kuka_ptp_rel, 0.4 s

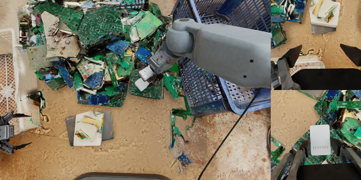R joints 15 71 -94 57 25 15 -54, 471 -68 145, -23 26 -94, 75 66 0, 52. L joints 59 2 25 -100 -25 -5 34, 241 378 184, 8 -42 -91, -98 -21 1, 100. Camera 301 8 796, 19 -5 -98, 4 -100 6

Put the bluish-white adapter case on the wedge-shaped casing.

R: PTP_REL {A1 -0.26, A2 0.03, A3 0.18, A4 -0.16, A5 -0.23, A6 -0.03, A7 -0.11}
R: GRIP(39.1)
L: GRIP(101.4)
